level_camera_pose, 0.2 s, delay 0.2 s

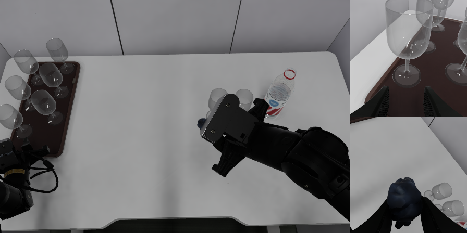R 77 513 246, -43 72 54, 55 -26 79, 27. L -444 787 329, -36 44 82, 92 0 40, 35. Camera 866, 0 88 47, 100 0 0
R519628311457572554555474579027 L389697332464544582592500540035

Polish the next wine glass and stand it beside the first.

R519628311457572554555474579000 L387700337465544583592500539036
